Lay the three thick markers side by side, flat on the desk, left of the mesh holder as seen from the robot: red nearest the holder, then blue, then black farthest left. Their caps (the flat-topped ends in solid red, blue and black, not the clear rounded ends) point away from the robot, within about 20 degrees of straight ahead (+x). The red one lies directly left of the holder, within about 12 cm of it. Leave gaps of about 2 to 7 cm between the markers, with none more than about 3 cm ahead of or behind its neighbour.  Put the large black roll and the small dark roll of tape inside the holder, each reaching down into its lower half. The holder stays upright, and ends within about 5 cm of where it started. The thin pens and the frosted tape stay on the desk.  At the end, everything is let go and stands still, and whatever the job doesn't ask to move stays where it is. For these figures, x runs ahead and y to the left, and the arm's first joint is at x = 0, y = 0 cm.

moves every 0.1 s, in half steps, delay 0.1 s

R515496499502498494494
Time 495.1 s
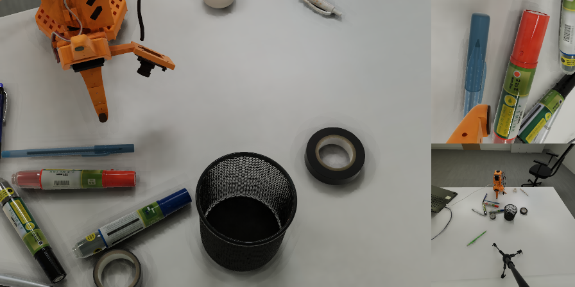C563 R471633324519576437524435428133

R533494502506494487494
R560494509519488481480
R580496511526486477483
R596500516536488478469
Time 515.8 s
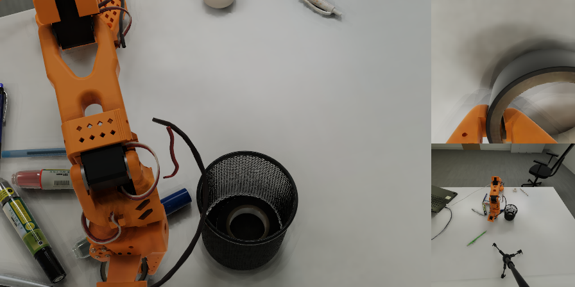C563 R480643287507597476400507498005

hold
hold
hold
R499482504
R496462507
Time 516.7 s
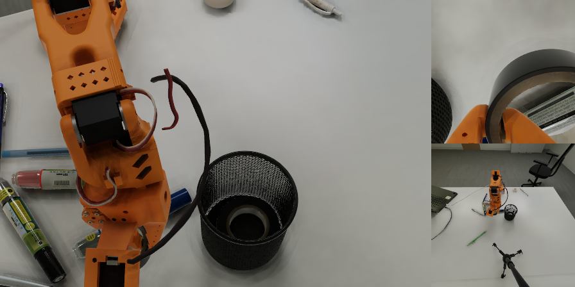C563 R484625291512594468402516512005

R572400530475532459496
R594404522472528449496
R601446520484518453496
R601482518493510458496
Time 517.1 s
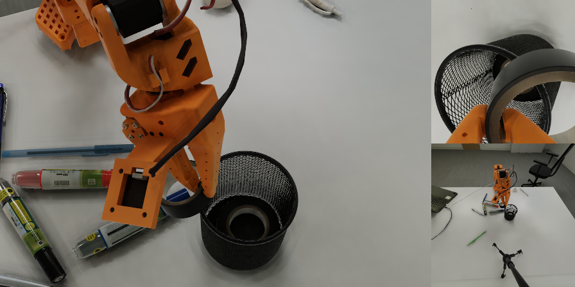C563 R501607296532581451418549528005

R568510516504506476496
R537526514511502493496
R511516504
R500504500501500503496
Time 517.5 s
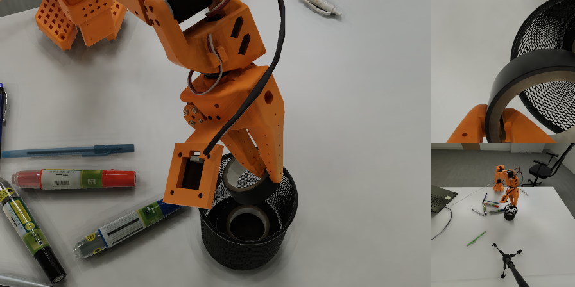C563 R510609298539578452424557532005

hold
hold
hold
hold
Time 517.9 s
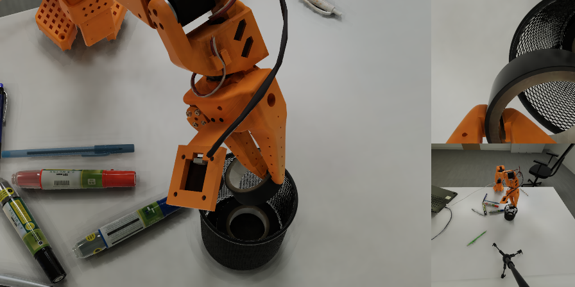C563 R510609298539578451425558532005

hold
hold
R494520494503502505496
R489538488508502509496
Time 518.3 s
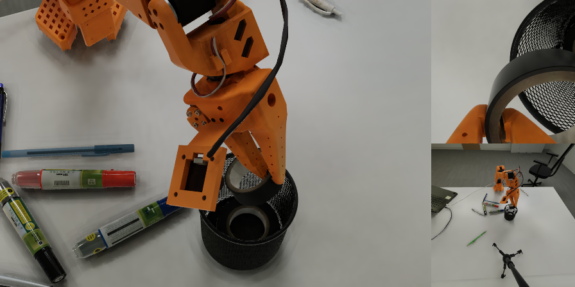C563 R510609298539578452424557532005

R490550491511502512496
R490552491511500512496
R492548491510500509496
R494544494510500509496
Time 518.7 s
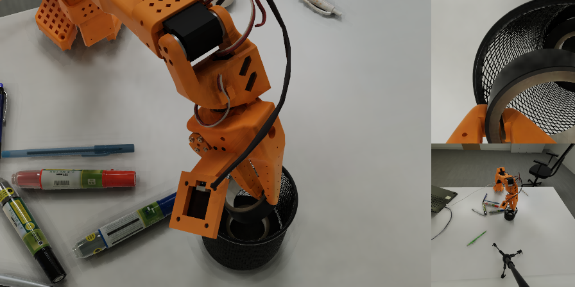C563 R510619296533584458421549536005

R496536492506500506496
R499530489
R500528487501502503496
R497532491505502504496
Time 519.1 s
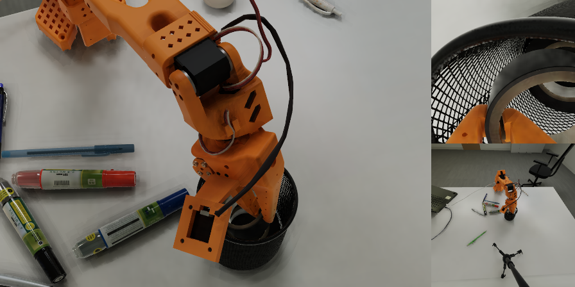C563 R510627295529588462419544539005

R494532494506502506496
R492530498508502507496
R497516501505502504514
R501504503502500501513
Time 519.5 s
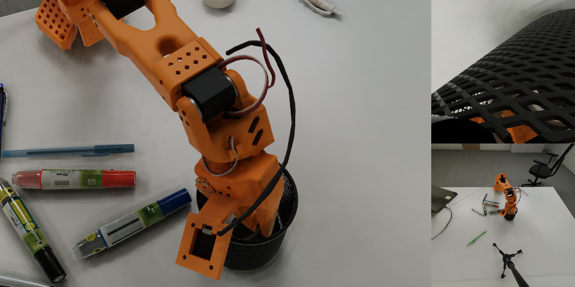C563 R509632295526590465418540541007

R502500501500500500510
hold
hold
hold
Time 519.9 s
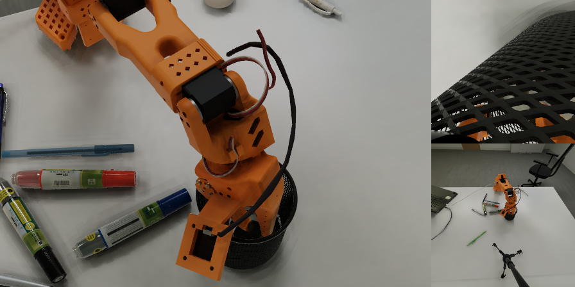C563 R509632295527590465418540541017

hold
R504478506495496496500
R511454510488494492500
R508428513485494489500
R505414518485494489500
R456432511484478510506
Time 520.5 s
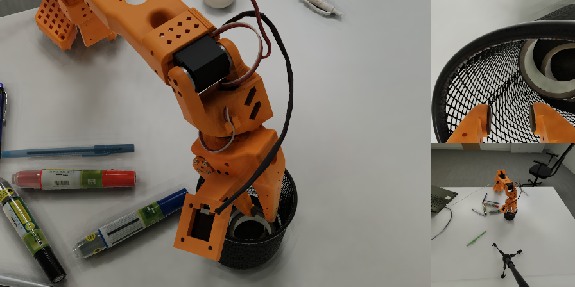C563 R510619296533584458421549536017

R413456502481464532506
R387488499491456548510
R377510503497446556507
R376528506504444554506
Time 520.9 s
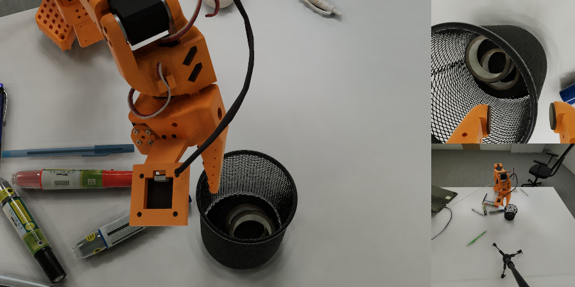C563 R490616298520590461402520497027

R379530511510444547500
R382536515516446541500
R381540518523448535500
R392548516523454526500
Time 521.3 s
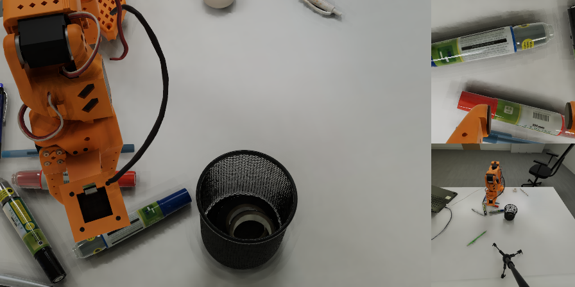C563 R468622299505596473409493460030

R403554513522460517500
R438548510518476510500
R469536505510492503500
R491518501
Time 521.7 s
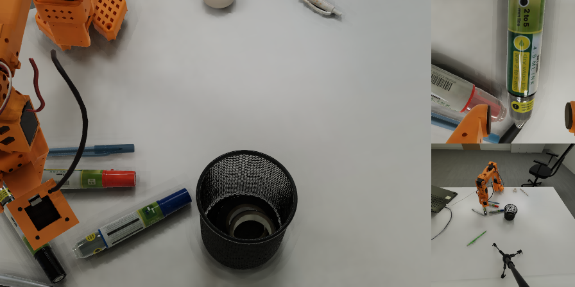C563 R452631301499599485423490437030

R501506503
hold
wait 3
R489520507500502500500
R481538513500506500500
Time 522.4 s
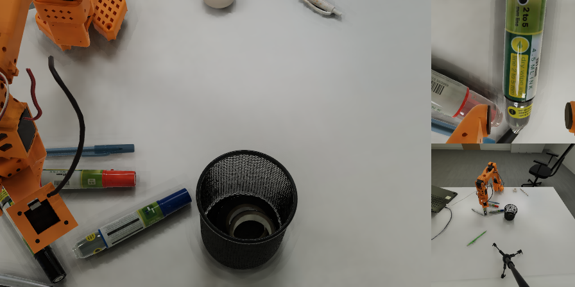C563 R452633302499599486423490437030

R483546513502506501500
R487546506
R494540504
R496532501
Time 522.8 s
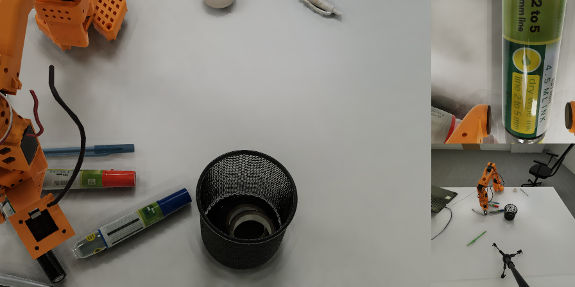C563 R449641303498599486421490439030

R493514496502502501490
R492500493502504501490
R494496492498502499483
R502496494498502499488
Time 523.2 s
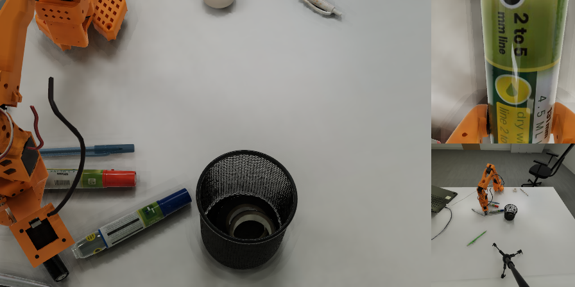C563 R449644302498599487421490440020

R503498497498502499490
R501498498498500499490
R499498497498500499490
hold
R501474498497500501490
R499450497496500501490
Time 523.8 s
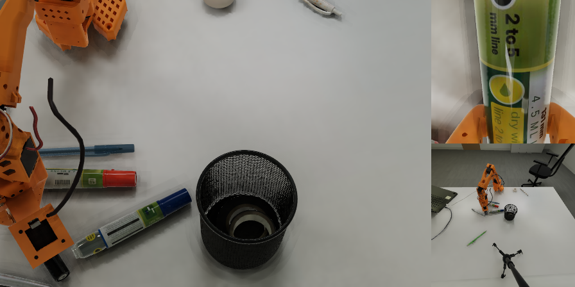C563 R449643303498599489421492439020

R531432508492502499490
R565424519489504496490
R594432528485498493490
R603440531480494489490
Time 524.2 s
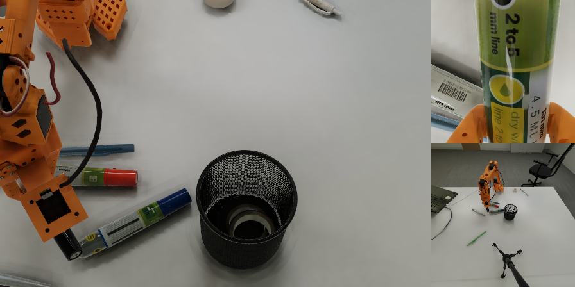C563 R460629306501598482419490443020

R610438529478492484490
R612434525477490480490
R615446528483490476490
R618458532488490473490
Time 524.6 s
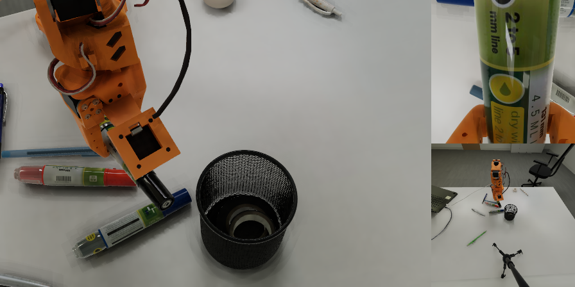C563 R482618312514595471420494440020

R623476535495492471490
R628490535498494468490
R625510536502496467490
R622520539506500468490
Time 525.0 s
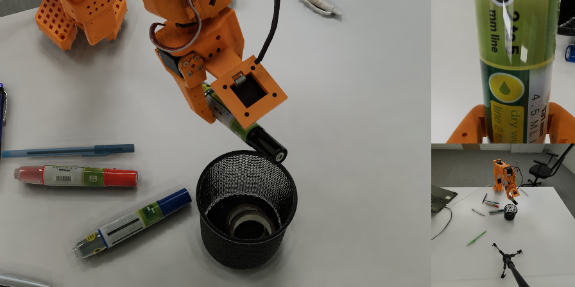C563 R508616319536588470422510439020

R617530542512504470490
R615534541514508469490
R615538541517510468490
R615538541519512468490
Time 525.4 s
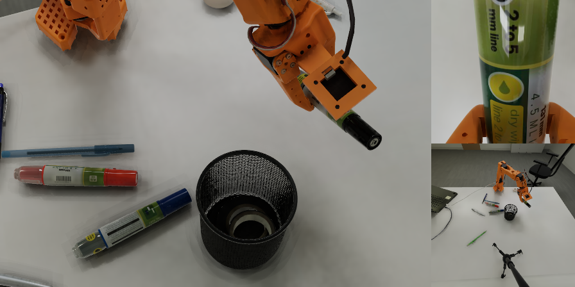C563 R532624326553581475422534447020

R602542537519512473490
R588548533518512476490
R548548522512508489490
R513546513506502500490
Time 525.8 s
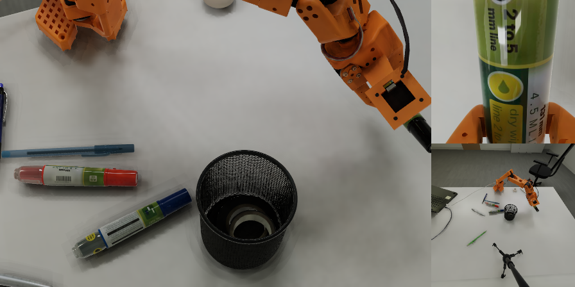C563 R548635332561577480424550458020

R503520499
R502498494498500499490
R502490494
R503490497
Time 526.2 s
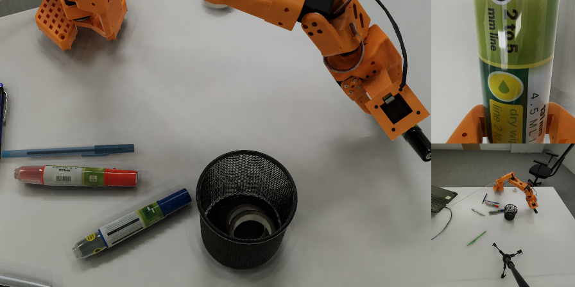C563 R548638332561577480423550459020

R503492499
R503492499
R503492499
R503490499
R503490499
R505490497
R503492499
R503494499
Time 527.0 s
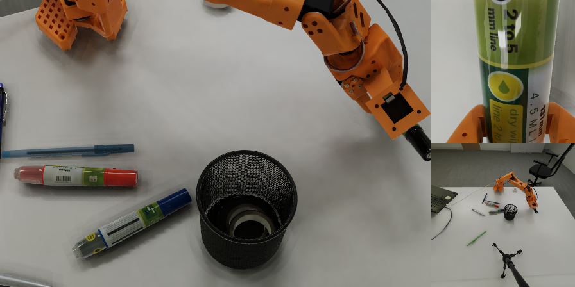C563 R548638332561577480424550459020

R503492499
R503494499
R503492499
R500508494501502498504
R497524491503506499500
R496526492502504501509
R496524494
R499510491501504498514
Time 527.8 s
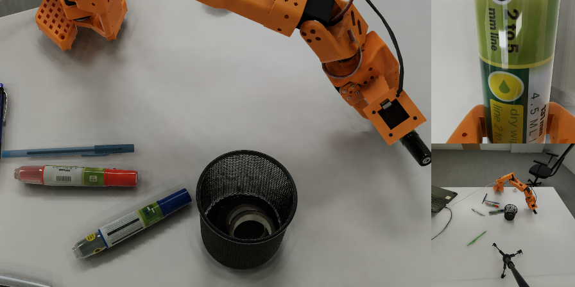C563 R548642332560577480423550459021

R500502494501502498507
R500500494
R499498496
R499500496
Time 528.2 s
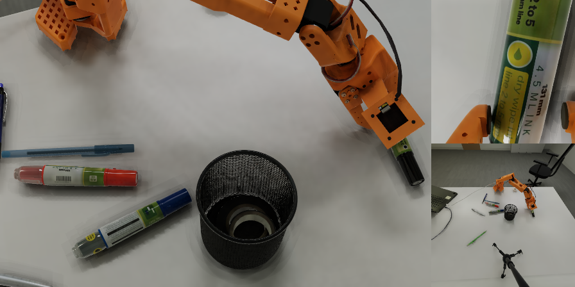C563 R548642332561577480423550460028

R499498496
R499498496
R501496498499500497500
R504492501499498497500
R502494501
R502496501
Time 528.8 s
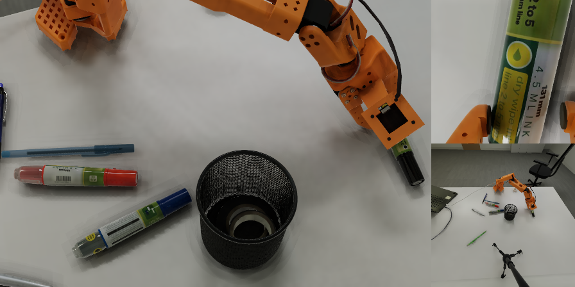C563 R548642332561577480424550460028

hold
R503496499
R503496499
hold
R503494499
R503494499
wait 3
R502466494499502496500
R505436491498502493500
R475436488482482509506
R439456487468460528506
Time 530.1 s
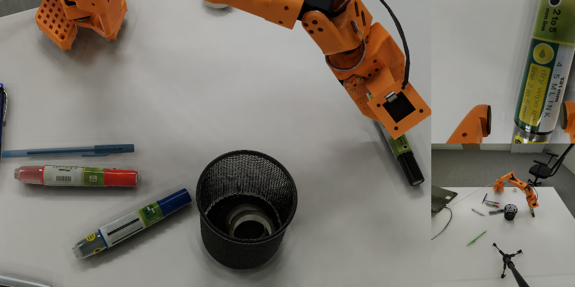C563 R548632331562575479426548452029

R405474482458446539500
R390482482453436542500
R383484479456432545500
R381482477460432546500
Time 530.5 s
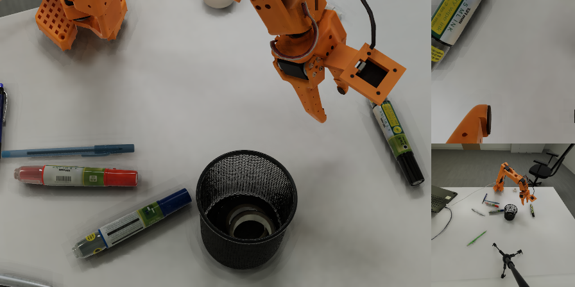C563 R526628328547585477452503412033

R381486472468436547500
R385488467473438546500
R391488454478444543500
R396486444483450541500
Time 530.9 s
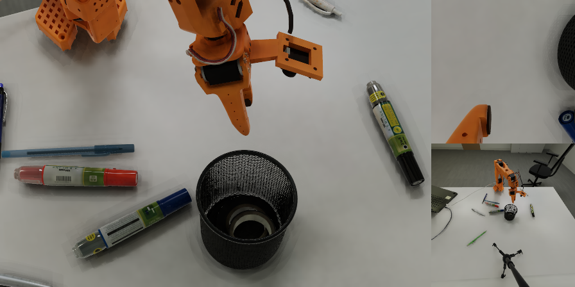C563 R503625321527593475504473404033

R397502433495452541500
R401514428506454540500
R411522431512456533500
R423520433514456523500
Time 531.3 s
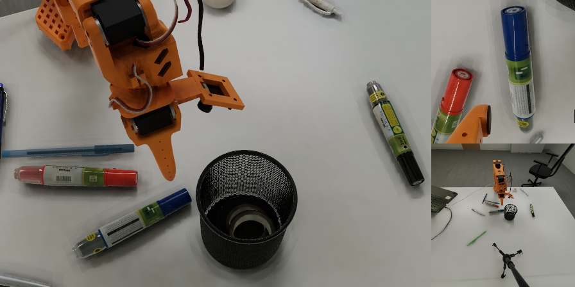C563 R483626307508598481547480414033

R455530458510474514500
R480542483507494504500
R496524499
R499508502
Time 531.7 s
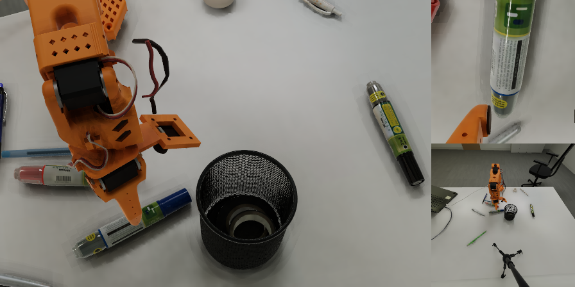C563 R478631301504599486558486420033

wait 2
R499502504
R499504504
hold
R487514494500504500500
R475524488502508501500
R464532480500512500500
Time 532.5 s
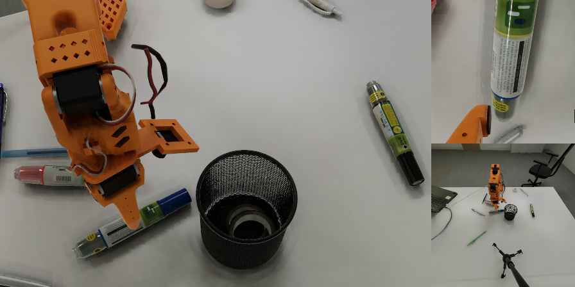C563 R475633300503599487556487418033

R465534472496514499500
R477538486500510500500
R489542503506504502500
R496534505
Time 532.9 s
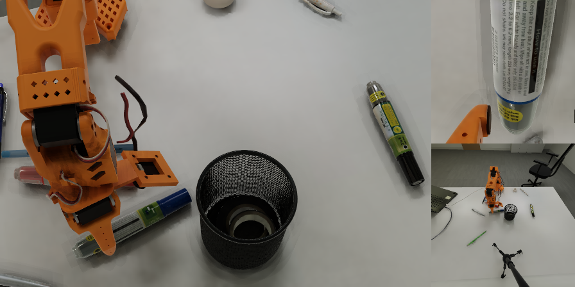C563 R471640296503599485551486415033

R496530505
R505512497502496501486
R516500497502492501486
R511496493498496499481
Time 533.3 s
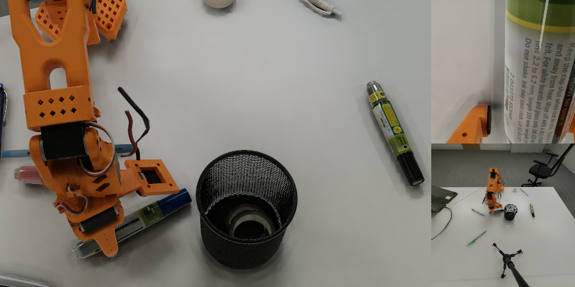C563 R471643296503599487551487415022

R501498496500502500488
R501498498500502500490
R500500500500502500490
R500500500500500500490
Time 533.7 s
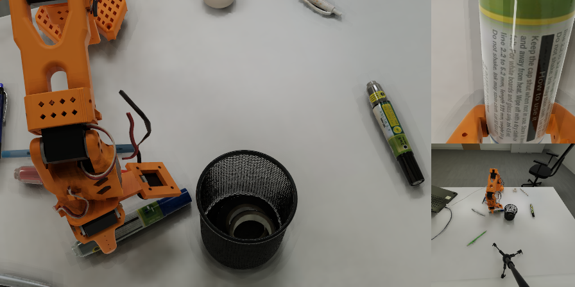C563 R472643295503599487551487415021

hold
R504472499496502499490
R508444501
R508432534496526494490
R505434569497552491490
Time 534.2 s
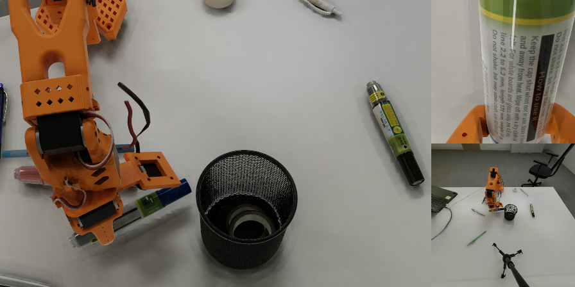C563 R472635298503599486543486411021

R510446600496566486490
R516450608492578480490
R560452580491564474490
R599452551491548468490
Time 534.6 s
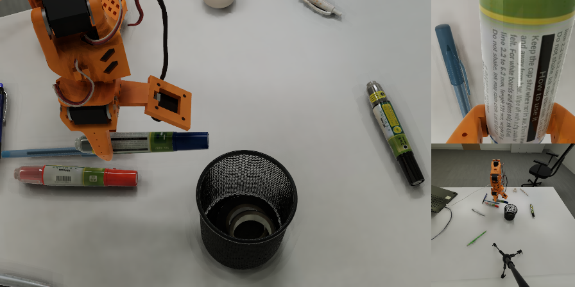C563 R478625318508598482488483402021

R624480531498542466490
R634506520507542466490
R634526522516548469490
R631528523521556469490
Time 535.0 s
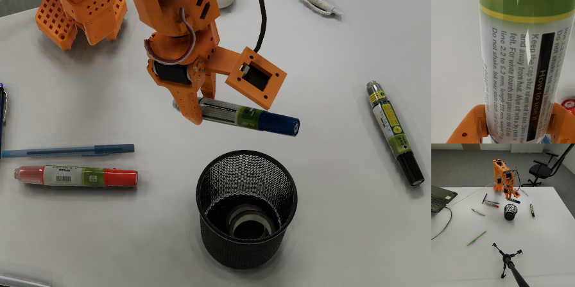C563 R504625323524595480449494414021

R625528523526560473490
R620530526529564476490
R602536522526558477490
R587540517521548480490
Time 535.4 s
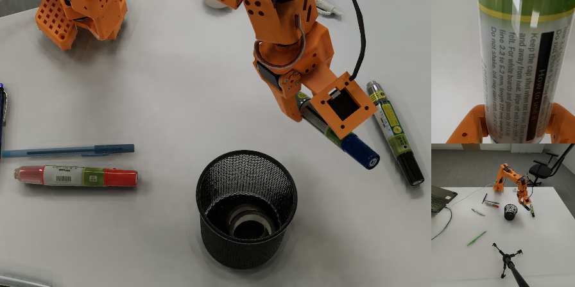C563 R529631326535592483417522448021

R554536509513528487490
R530532505504510493490
R509518499
R502500494
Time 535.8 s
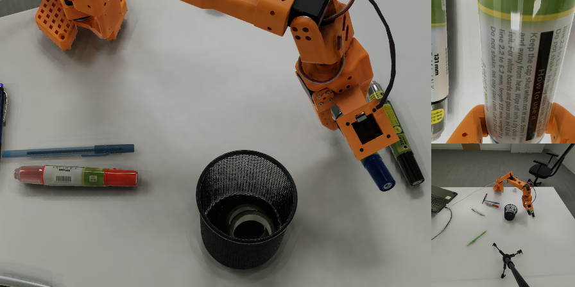C563 R535638327537592484412528462021

R499496496
R501494498
R502496501
R503494499
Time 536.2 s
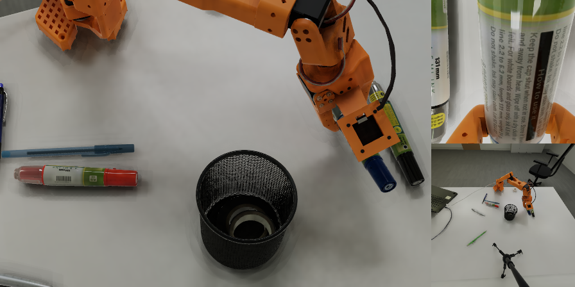C563 R535638327537591484412529462021

R503494499
R502494501
R502496501
R503494499
R501496498
R501494498
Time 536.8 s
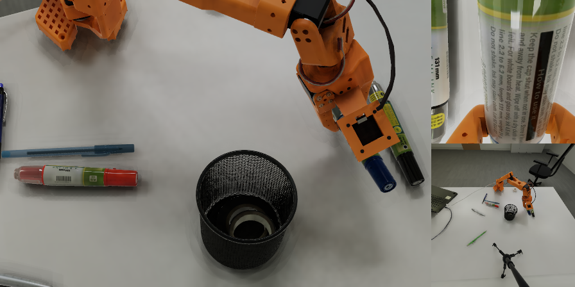C563 R535638327537591484412529462021

R503494499
R503494499
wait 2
R497514503501500503490
R496532505503500505490
R495534503501500503514
R496528499
R496516499501500503505
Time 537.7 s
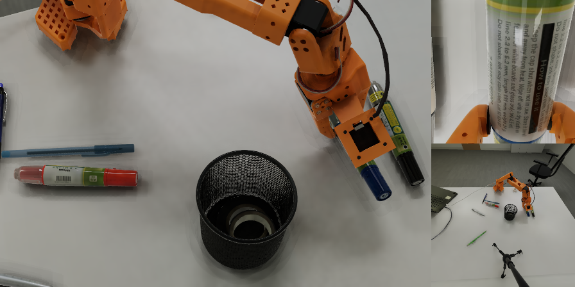C563 R535642327537591484412529462031

R497506501
R497504501
hold
hold
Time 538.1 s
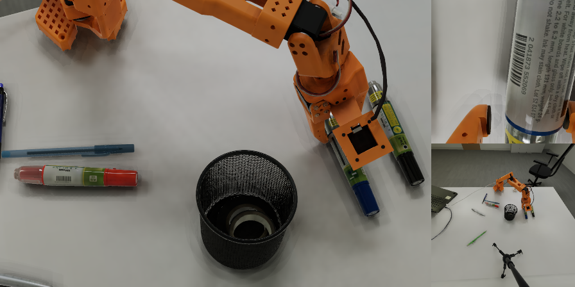C563 R535643327537591484412529462029

hold
R500500500
R501498498498498499500
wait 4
R503468497499502496500
R506436496497504491500
R466434487489480507505
R423452479483454526505
R392474470479444531500
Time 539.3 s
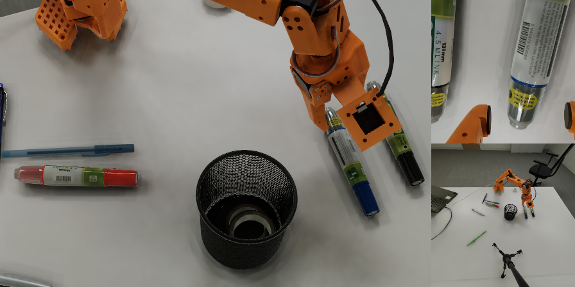C563 R528632325533593483419519445032

R385478467478438529500
R377482471486442531500
R371486477493444534500
R369490481500448534500
